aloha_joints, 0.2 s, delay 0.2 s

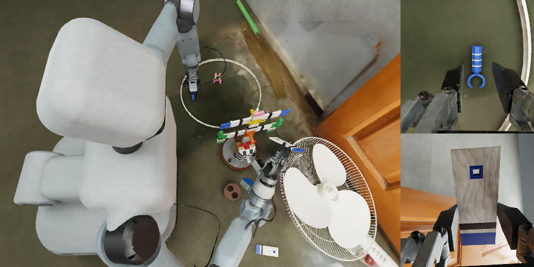R joints 150 -56 138 86 -67 -22 60, 457 56 567, 33 66 68, -78 -22 59, 41. L joints -17 -18 138 -74 -24 -17 6, 137 581 70, 1 -11 -99, -99 -10 0, 30. Camera 159 -190 1290, 1 38 -93, 100 -3 0
[-0.295, -0.311, 2.416, -1.292, -0.425, -0.292, 0.106, 0.30, 2.621, -0.979, 2.407, 1.502, -1.170, -0.387, 1.055, 0.41]

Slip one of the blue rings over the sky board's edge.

[-0.278, -0.317, 2.410, -1.293, -0.428, -0.290, 0.096, 0.30, 2.621, -0.979, 2.407, 1.502, -1.170, -0.387, 1.055, 0.00]
